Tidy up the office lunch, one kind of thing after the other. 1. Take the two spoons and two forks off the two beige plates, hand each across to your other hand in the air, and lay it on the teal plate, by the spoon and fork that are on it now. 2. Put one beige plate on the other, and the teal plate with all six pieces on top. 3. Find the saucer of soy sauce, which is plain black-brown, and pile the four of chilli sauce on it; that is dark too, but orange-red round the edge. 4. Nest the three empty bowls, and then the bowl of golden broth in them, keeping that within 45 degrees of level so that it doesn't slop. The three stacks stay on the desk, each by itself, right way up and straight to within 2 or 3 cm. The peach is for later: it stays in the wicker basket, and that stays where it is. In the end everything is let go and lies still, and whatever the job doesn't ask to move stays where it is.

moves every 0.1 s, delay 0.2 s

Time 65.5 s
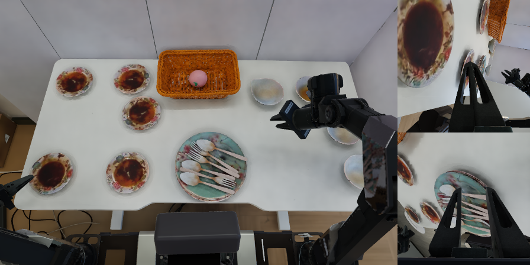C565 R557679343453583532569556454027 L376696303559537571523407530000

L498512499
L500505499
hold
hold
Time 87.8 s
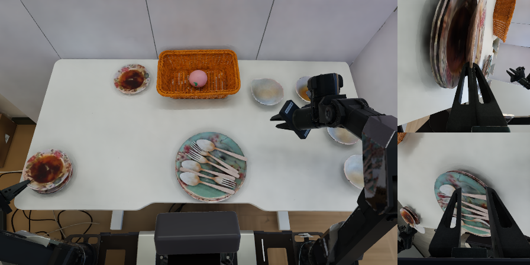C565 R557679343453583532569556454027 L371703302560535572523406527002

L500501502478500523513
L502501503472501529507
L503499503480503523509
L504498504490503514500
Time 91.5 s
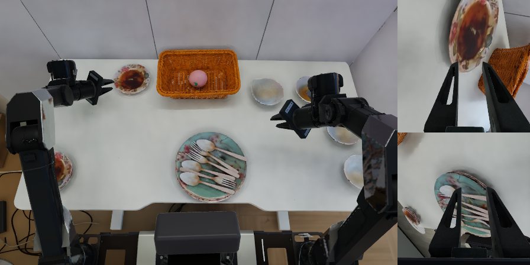C565 R558680344454583531569556453027 L422701391550561561539421547026

R524519535498502500500 L512529503
R525520537 L513526504
R526521538 L511515507500501500495
R527521538 L510507509500501500495
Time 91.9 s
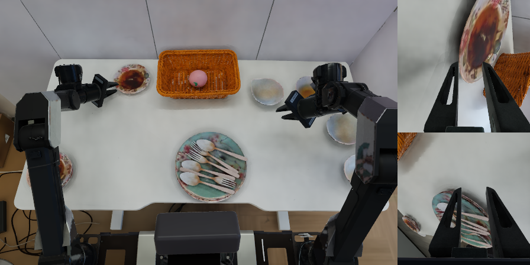C565 R565686355455584528568553450027 L425709393550561562538421548026

R525519536501500501500 L508503509500500500495
R524518534503499501500 L507502507
R520515528504499500500 L505502503500500500479
R516512523503500500500 L503502501500500500480
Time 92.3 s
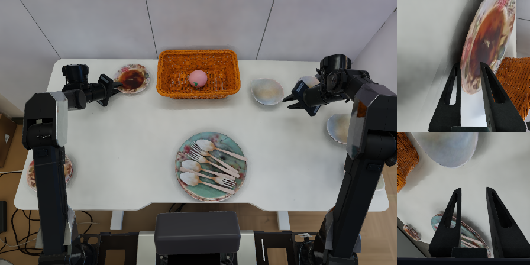C565 R574693369454584529568554451027 L427711396550561562538421548021

R508506513 L503497500503500498492
R503501506 L502496499505500495495
L502492499510501491495
L501489498513501488500
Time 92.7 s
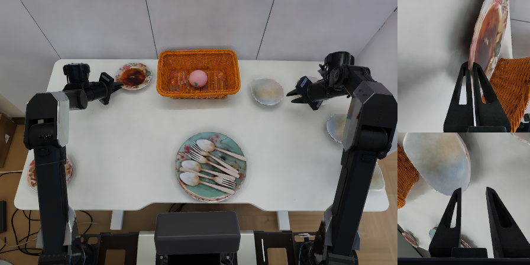C565 R579698377454583531568555452027 L428710397551558564537418544005

R500498501 L499486497514500487500
R500498501 L498481499515499486500
L492479490512503489500
L486480480509506493499
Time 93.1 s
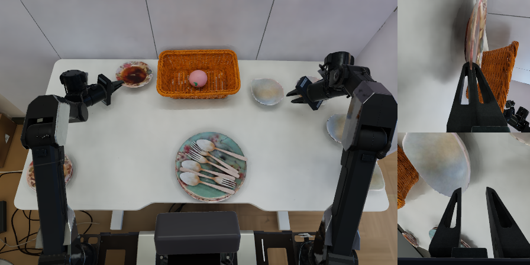C565 R579698377454583531568555452027 L430704397559536572522407529002

L474481470504507497499
L468480464503508499499
L463480457501508500499
L460483452500508501499
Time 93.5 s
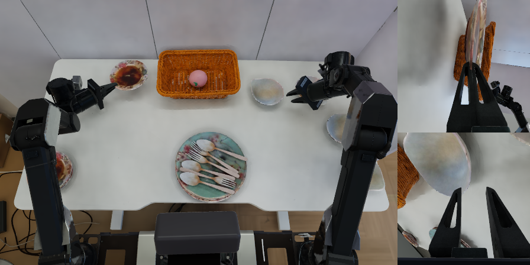C565 R579698377454583531568556453027 L427699390567524570516403518002

L458486447499505500499
L457487444499502500499
L457490442499499499499
L457490441499496498499
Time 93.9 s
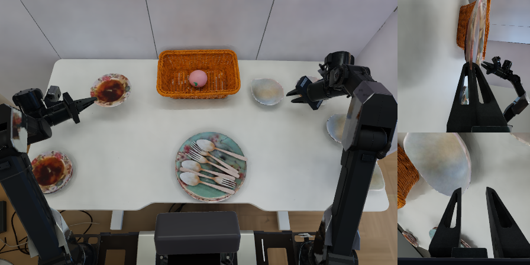C565 R579698377454583531568556453027 L412693368576524561520403514002

L457493440499492498499
L457494440498490498499
L459496440498488498499
L460498441496487497499
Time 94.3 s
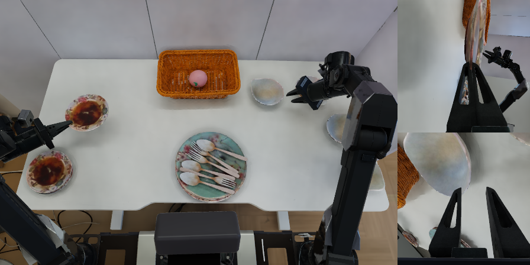C565 R579698377454583531568556453027 L397691344573525564520403514002

L461499444496488499499
L462502447495489499499
L466506452496492500499
L468508455496494501499
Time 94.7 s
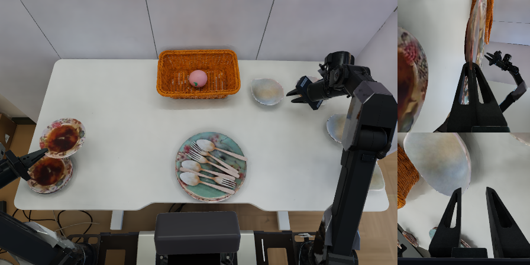C565 R579698377454583531568556453027 L384690320564528572519404520002

L474510464496498502499
L479512470496499502499
L488515484
L495517495
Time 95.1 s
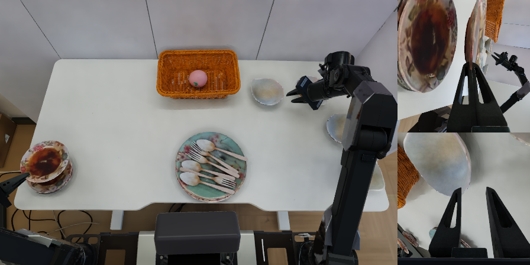C565 R579698377454583531568556453027 L374694304560534573521406526002

L499512500
L500505500
hold
hold
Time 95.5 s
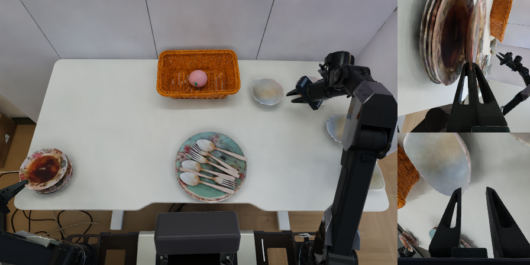C565 R579698377454583531568556453027 L372699301559535572521406528002

hold
L500503500
R500501500 L500506501501501501499
L500509501
L500512500
L500510500492500506514
L501507500485500512507
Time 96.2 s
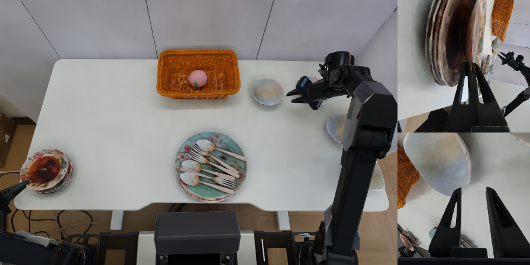C565 R579698377454583531568556453027 L372701301559535572522406527002

L502501503478501523513
L502501504473502528507
L503499504481503523509
L503498503490502514500
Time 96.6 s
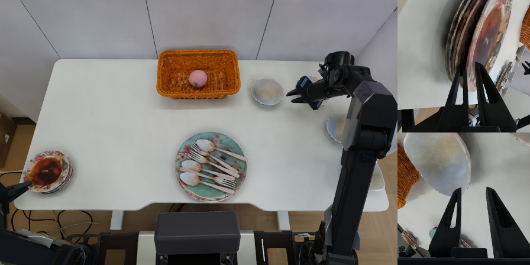C565 R579698377454583531568556453027 L371705301550563560537422551014

L500501498495500505500
L497499496
R499502501 L492499491
R497505502 L488499487
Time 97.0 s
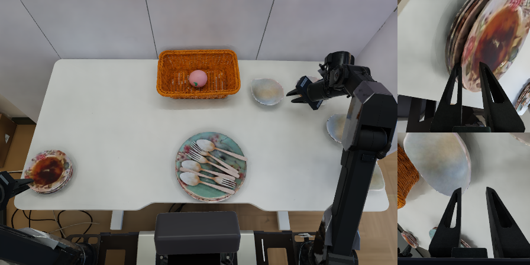C565 R579698377454583531568556453027 L372705301539579548550438561020

R493511506 L486489487
R490518508 L488480488
R487523508499500500496 L495474489500500500518
R486523508 L500473487500500501518
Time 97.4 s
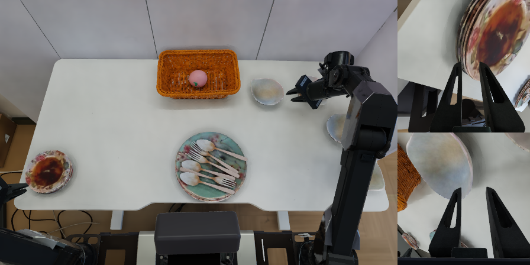C565 R579698378454583532568556453027 L369704297540578547550438561020

R490518505 L508473486500500500529
R493513503 L512472485500499500520
R496507501499500499476 L516474485500499501530
R498503500500500499476 L518475485500500501520
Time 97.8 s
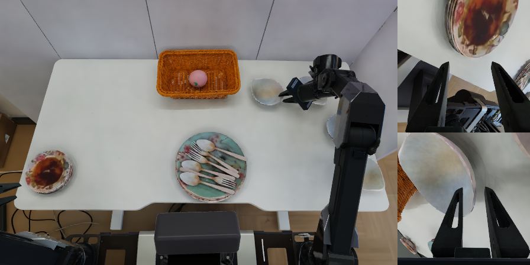C565 R574706381453582532568557454024 L371692292541578547549438560050

R499498500500500500488 L520479485500500501520
R499495499 L519481486500499501510
R499488499 L517485489500499501506
R499483499 L514488491
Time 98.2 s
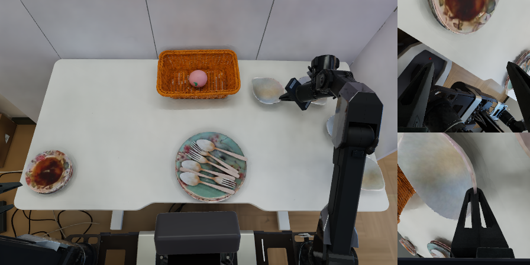C565 R573706382453582532568557454002 L378683287540578547550438560081

R502482491500494499499 L507494495
R504480483501488499499 L502498497
R507483471500482500499
R511486464500478500499
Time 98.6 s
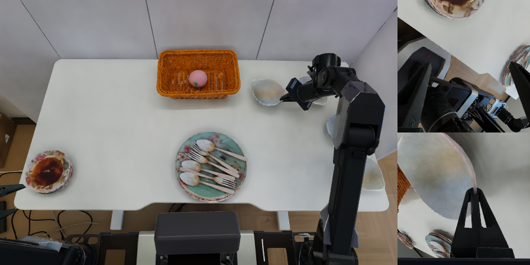C565 R573703378452584527572555457002 L383679284539579548550438560084

R514490455499475500499
R514490451500473500499
R515492448500471500499
R516494444499469499499
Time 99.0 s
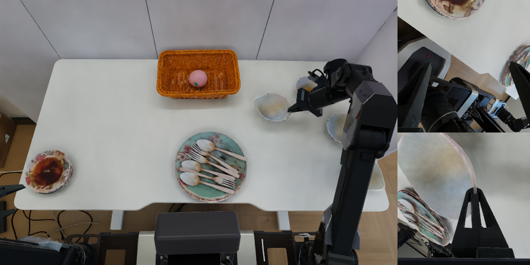C565 R577699363446584509583554485002 L382679284539579548550438560084

R518496444499466498499
R519495446499464498499
R521494450500461498499
R523494452501459497499
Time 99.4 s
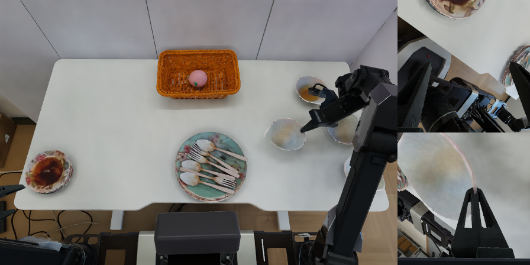C565 R585697342449585485580553528002 L382679284539579548550438561084

R524492457501458496499
R525490461501458495499
R526489470500458495499
R527489475499458495499
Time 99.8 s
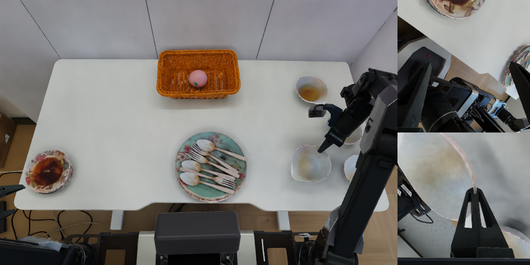C565 R596695325470588462551548571002 L382679284539579548550438561084

R526489484498457497499
R526489489496457498499
R524491497495458498499
R524493501494458499499
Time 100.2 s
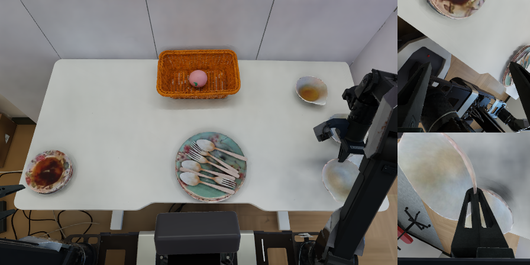C565 R608691317502588453502547588002 L382679284539579548550438561084

R522497506495463499499
R520499508495467499499
R516503509496475498499
R513506509498481498499
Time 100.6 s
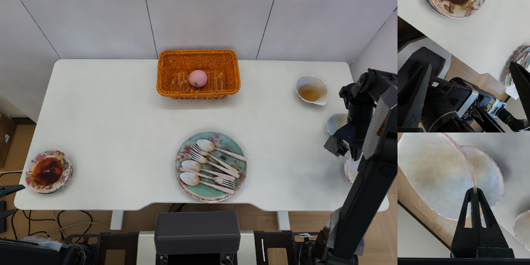C565 R617689318526585454459553574002 L382679284539579548550438561084

R507512505499489499499
R502516500500497499499
R500511498
R500504498
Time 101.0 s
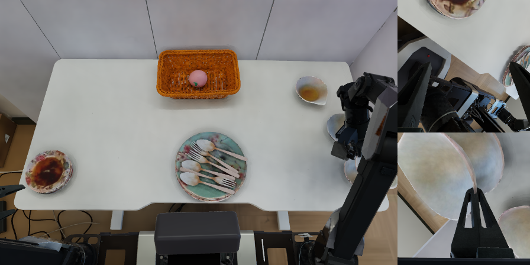C565 R622692322539583461441555559002 L382679284539579548550438561084

hold
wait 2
R500503498
R501505498498499499499
R500514498
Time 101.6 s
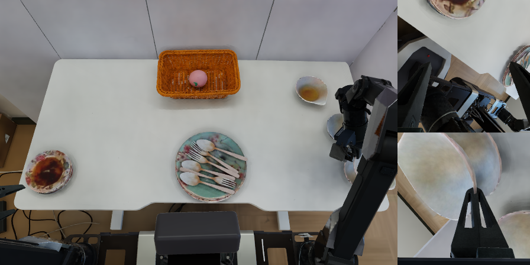C565 R622694321539583461441555558002 L382679284539579548550438561084

R500522499
R499523499499500500509
R499517498
R501507497500500500514
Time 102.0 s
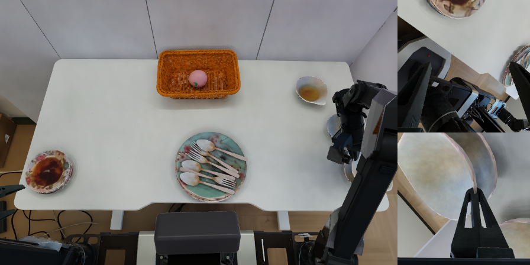C565 R623700321540583461441556558002 L382679284539579548550438561084

R503500496500500500511
R501494499500500500506
R499492502
R496488505
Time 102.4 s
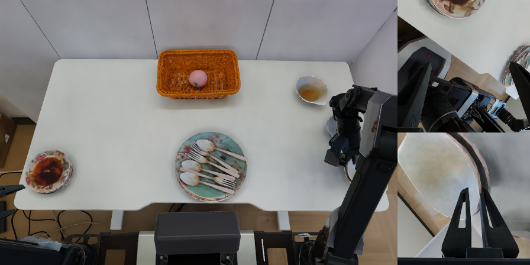C565 R623703320540582460441557557012 L382679284539579548550438561084

R494485509
R491478512
R490473513
R491477514509505498500
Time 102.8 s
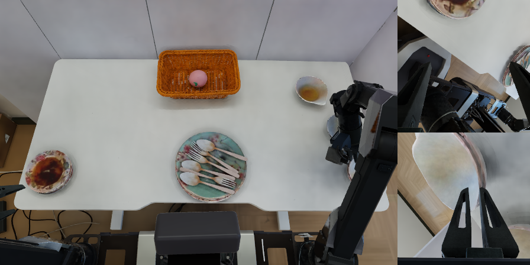C565 R622699321540582459441558556012 L382679284539579548550438561084

R493484514516511497500
R495490513524517497507
R496494512529520497507
R496499508531524498508
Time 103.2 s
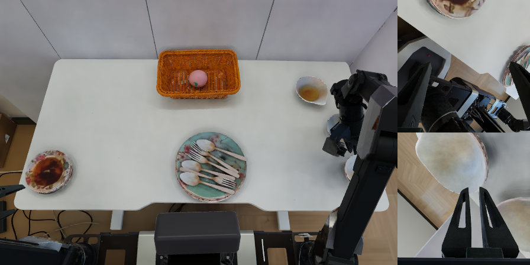C565 R618691326538586466449550570014 L382679284539579548550438561084

R497503506533527499505
R498506504534527501506
R497508503535527503505
R498509502534527505506
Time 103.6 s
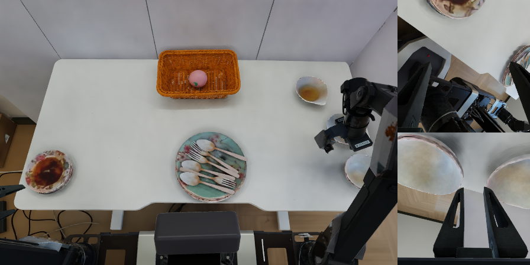C565 R616692331533594496480511597023 L382679284539579548550438561084

R498510501532525507500
R498510500529522508500
R498510499526519508500
R498508498520514507500
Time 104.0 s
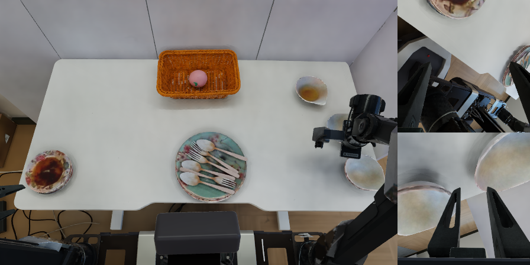C565 R616695334529591529518465592029 L382679284539579548550438561084

R498507498516511506500
R499504498508506504500
R499502498502502502500
hold
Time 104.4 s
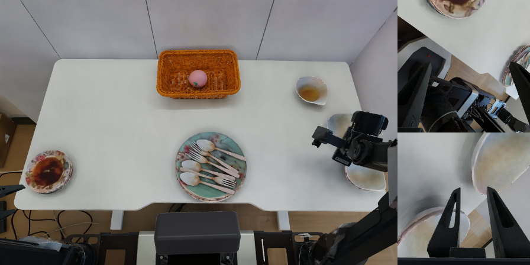C565 R615698334528584547539445574029 L382679284539579548550438561084

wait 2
R500502502
R501505504501500501500
R504513508
R507520511
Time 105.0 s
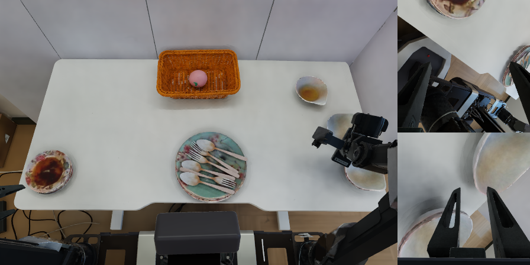C565 R615698334528583548540445573029 L382679284539579548550438561084

R508525512499500500494
R509524513499500500494
R507517510500500500495
R505510509
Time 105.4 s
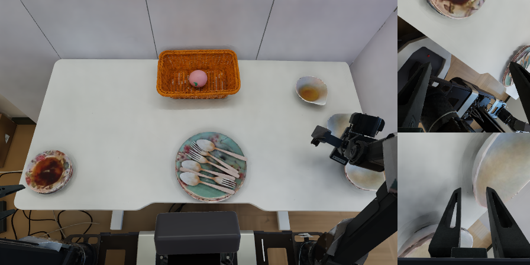C565 R617704338527583549541444572027 L382679284539579548550438561084

R503504506501499500476
R502500504501499500477
R502495503500500499489
R500494501
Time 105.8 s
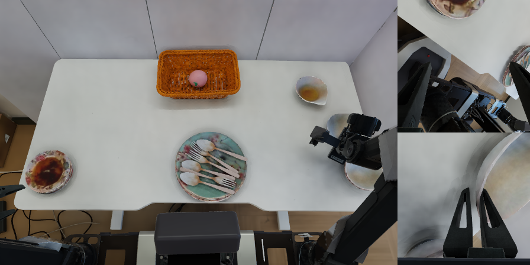C565 R618709340527583549541444572007 L382679284539579548550438561084

R501486502
R501481502
R502472500501509500498
R502467496500518500498
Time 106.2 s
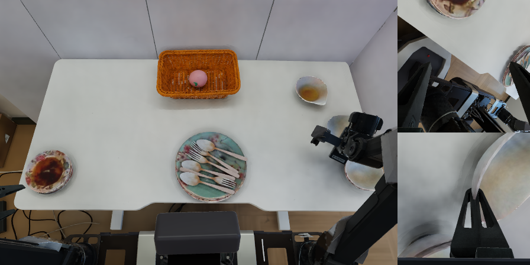C565 R618707339526585546541447574002 L382679284539579548550438561084

R500464491499527500498
R499463489499532500498
R498467486500536499498
R498471484501539499498
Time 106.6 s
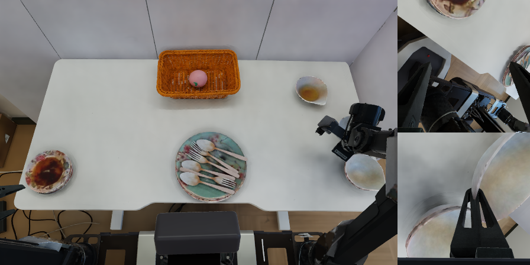C565 R619697334538586533564450559002 L382679284539579548550438561084

R497479483500540498498
R499484483500540497498
R499494483500538497498
R500500483500536497498
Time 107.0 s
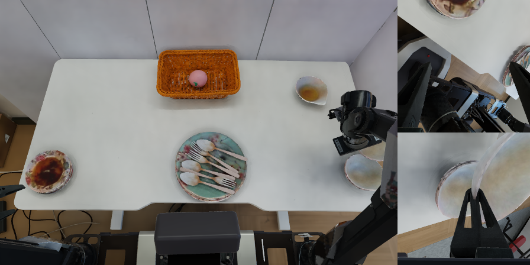C565 R619686325551586506585448512002 L382679284539579548550438561084

R501506486499530497498
R502510489499525497498
R502515495499513498498
R502517499499503499498
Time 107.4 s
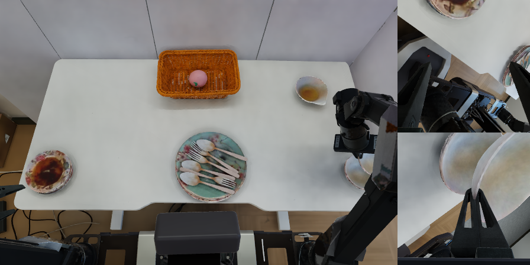C565 R619687318551584482579445471002 L382679284539579548550438561084

R501511501
R501505498
hold
hold
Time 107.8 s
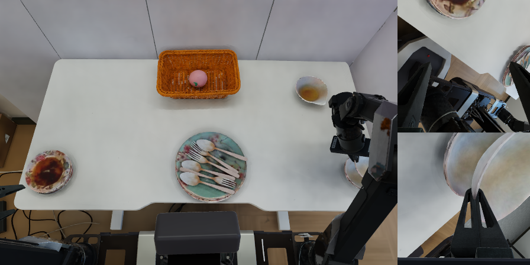C565 R619692318551583477576445466002 L382679284539579548550438561084

hold
hold
hold
hold
hold
